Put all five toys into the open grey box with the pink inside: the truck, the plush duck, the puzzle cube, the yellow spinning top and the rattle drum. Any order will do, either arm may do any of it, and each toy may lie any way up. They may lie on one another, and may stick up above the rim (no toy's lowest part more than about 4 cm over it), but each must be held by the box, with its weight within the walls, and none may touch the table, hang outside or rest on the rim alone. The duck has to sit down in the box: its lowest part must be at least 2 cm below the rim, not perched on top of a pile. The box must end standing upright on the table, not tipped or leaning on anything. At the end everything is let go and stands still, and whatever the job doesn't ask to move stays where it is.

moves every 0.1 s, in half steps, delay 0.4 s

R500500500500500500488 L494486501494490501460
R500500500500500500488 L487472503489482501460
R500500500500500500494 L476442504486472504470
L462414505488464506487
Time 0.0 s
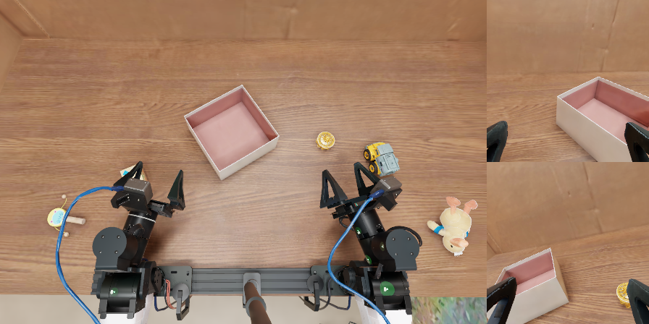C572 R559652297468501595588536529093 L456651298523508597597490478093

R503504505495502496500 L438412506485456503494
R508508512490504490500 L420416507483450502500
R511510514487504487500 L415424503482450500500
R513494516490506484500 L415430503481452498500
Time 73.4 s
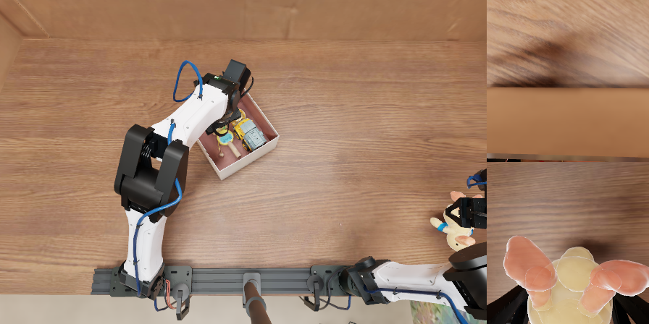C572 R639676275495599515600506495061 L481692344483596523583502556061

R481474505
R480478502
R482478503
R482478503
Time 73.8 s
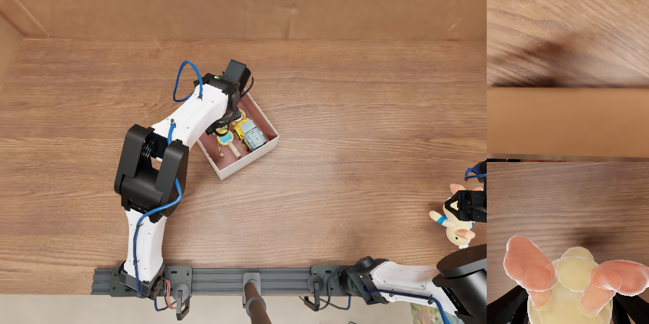C572 R636670279498599517600503495061 L481692344483596523583502556061

R482478503
R487480500
R493482499
R497484497
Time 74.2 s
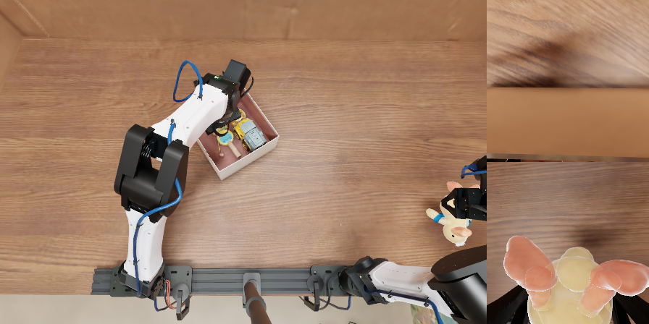C572 R633669280498598517600503495061 L481692344483596523583502556061

R497484497
R497484497
R497484497
R497484497
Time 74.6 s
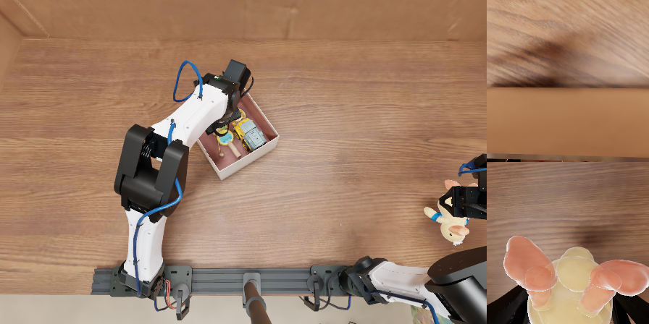C572 R632669280498598517600503495061 L481692344483596523583502556061

R497484497
R498486499
R498492499
hold
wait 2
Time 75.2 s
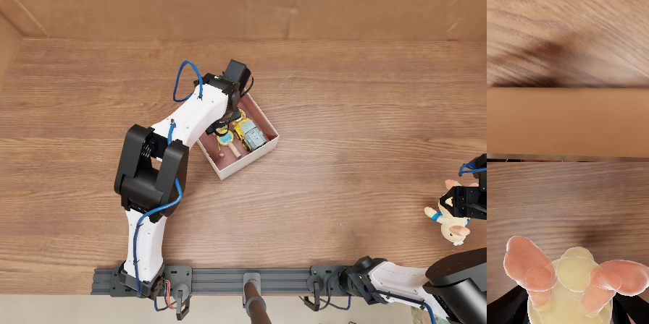C572 R632667280499598518600502495061 L481692344483596523583502556061

R472494509 L502486504503500500500
R445490520502498501490 L504472508
R438488522 L506464512504500498500
R437486524 L507444516508500496500
R431488524 L509428520511500496500
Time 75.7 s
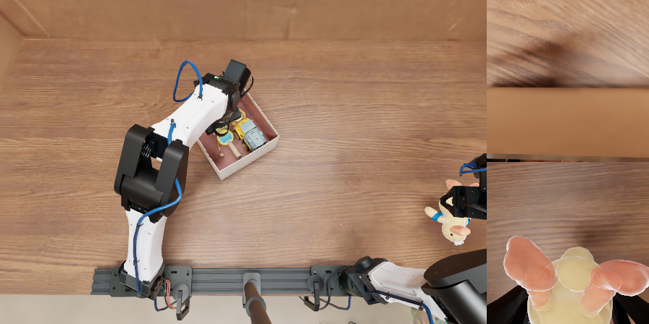C572 R631667280499598518600502495061 L481692344483596523583502556061

R426488525 L509416520511500496500
R453494513500506500490 L511424522512500494500
R457494512498508499490 L505406519512500494500
R450496514497508497490 L498388512511500496500
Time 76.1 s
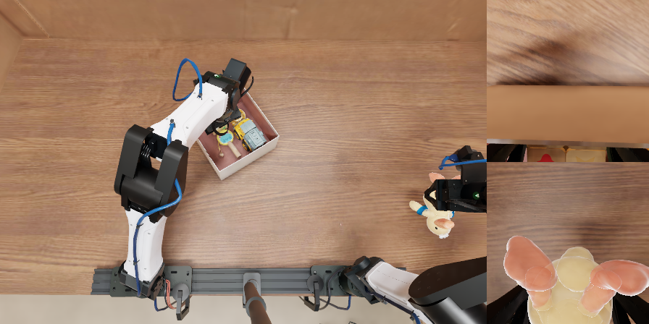C572 R618664285498598519600502499061 L481690343482596521583503556061

R441492519497506497490 L497374516512500494500
R441490519498508499490 L476378517515502494500
R442492520500508497490 L453386511513502493500
R445492520500508497490 L441398503511502496500
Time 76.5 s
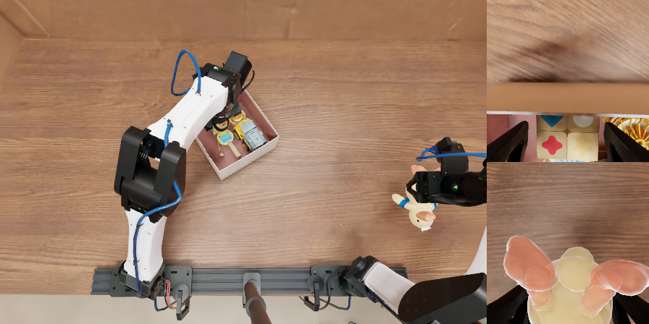C572 R609663288498598520600503500061 L481685343481596519583505556061

R445492520500510497490 L434406505511504496500
R444492521500510497490 L434412505511506496500
R445490523500510497490 L432418504511508496500
R445488527501510498490 L428424500511508496500
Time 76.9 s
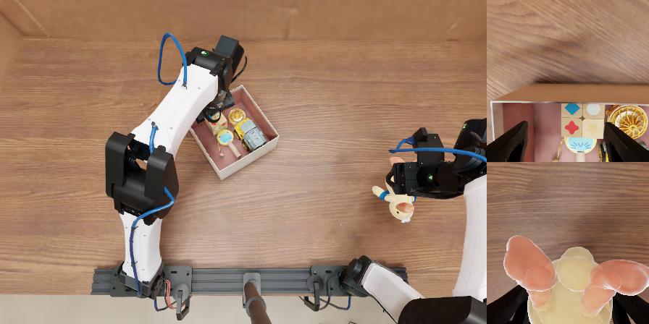C572 R595661293497598521600503502061 L473673343481596518582506557061

R444484531503510497490 L426430496510508498500
R445480536505510497490 L427440492507510498500
R445476543507510498490 L428450490504510498500
R441476547507510498490 L428454488504510498500
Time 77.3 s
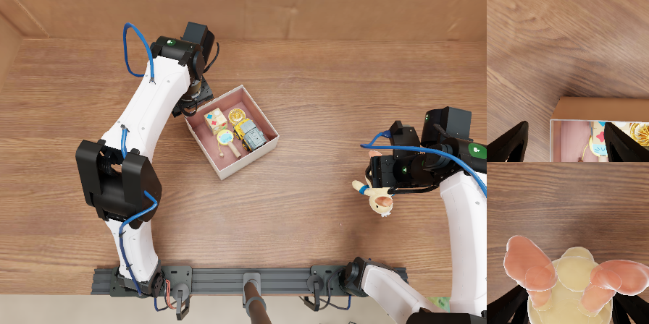C572 R584660295496598520600503503061 L462667344482596519582504557061

R436478551507510498490 L428454488504510498500
R434478552507510498490 L428452488506510499500
R435478555508510496490 L429452489506508499500
R432478555510510498490 L432452489506508499500
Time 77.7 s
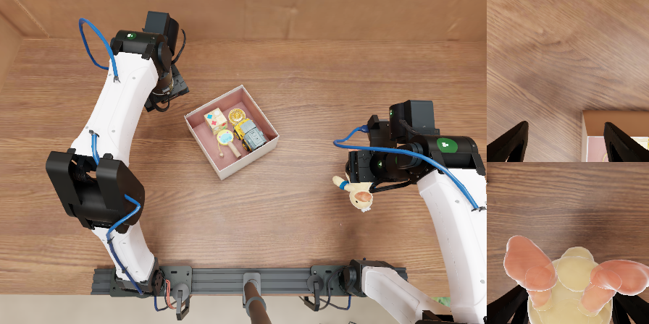C572 R570658299495598521600504504061 L447661344483596521583503556061

R454480547510510498490 L455456492507508498500
R454482547510510498490 L481454498510508498500
R444480553510508498490 L502454501511508499500
R429480556508506499490 L509454502511506499500
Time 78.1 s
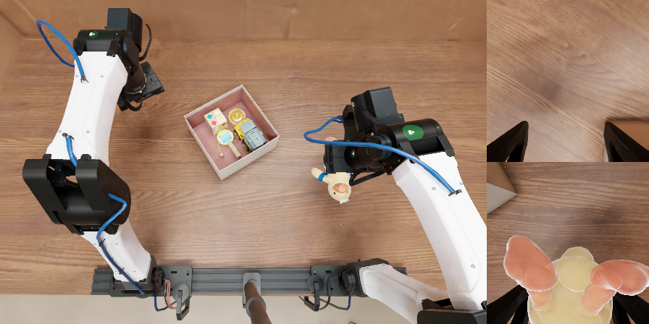C572 R557657303495598521600504505061 L433660343483597519583504555061

R448484548508506499490 L509454502511504499500
R449486546508506499490 L507452501511504499500
R440484549510506498490 L507454501511504499500
R425484555510504498490 L507452501513502500500
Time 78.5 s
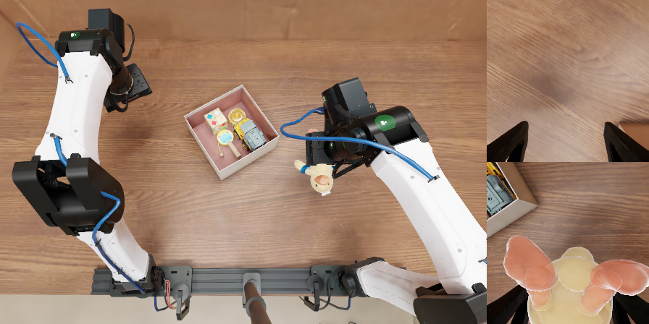C572 R548655307494597522600505505061 L430660342484597518584504554061

R445488546507506498490 L507452501513502500500
R448490545507506498490 L506454502513502500500
R441488547507506498490 L506454502511502499500
R426490550510504498490 L506456502510502500500
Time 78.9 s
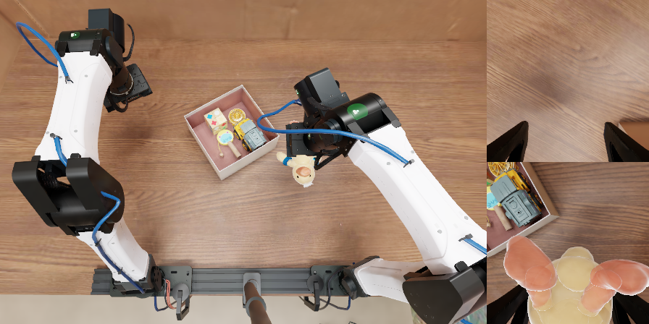C572 R537654311493597524600506505061 L430660342485597518585503553061

R446496541507504498490 L506456502511502499500
R446496541507504498490 L506456502513502500500
R439494546507504498490 L507456503513502500500
R426496550508502499490 L506456502510502500500
